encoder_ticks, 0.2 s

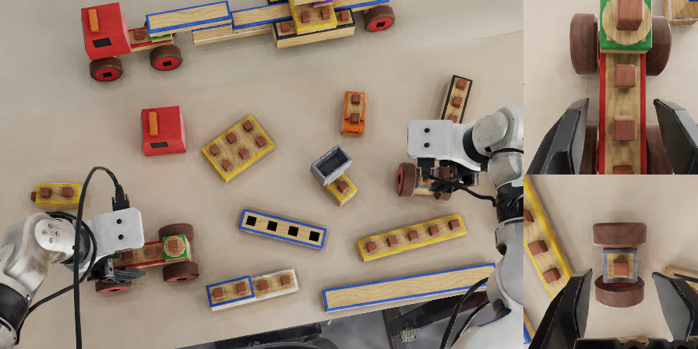R joints -77 -64 71 51 24 -2 81, 333 -258 73, 4 26 -97, 98 -18 -1, 46. L joints -89 84 -105 1 -50 1 -56, 258 172 56, 1 -54 -84, -100 -6 3, 47. Camera 70 17 929, 31 -3 -95, -10 -100 0
1175,1316,2861,2624,2324,2021,2965,46,1030,3002,857,2058,1484,2062,1415,47

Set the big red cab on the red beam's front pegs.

1175,1316,2861,2624,2324,2021,2965,47,1006,3020,863,2056,1483,2069,1388,47
